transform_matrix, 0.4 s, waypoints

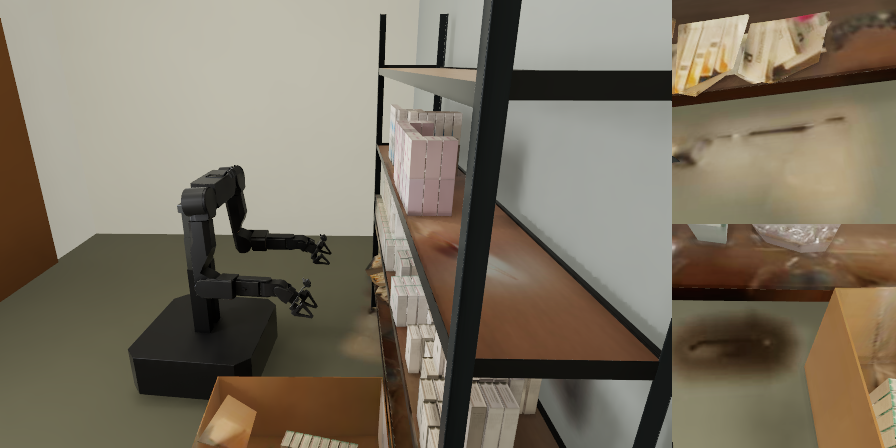R 602 -267 -140, 83 -8 -54, -2 -99 12, 99. L 599 277 -138, 83 11 -55, 4 -99 -13, 99. Base. Camera 888 -1889 854, -11 93 -34, 99 11 0
right matrix: 0.550 -0.015 0.835 0.602 0.093 -0.992 -0.080 -0.267 0.830 0.121 -0.545 -0.140; gripper: 0.099
left matrix: 0.558 0.040 0.829 0.599 -0.090 -0.990 0.109 0.277 0.825 -0.135 -0.549 -0.138; gripper: 0.099
base: 0.000 0.000 0.000

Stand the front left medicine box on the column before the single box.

right matrix: 0.551 -0.015 0.835 0.602 0.093 -0.992 -0.080 -0.267 0.830 0.121 -0.545 -0.140
base: 0.019 -0.005 0.021
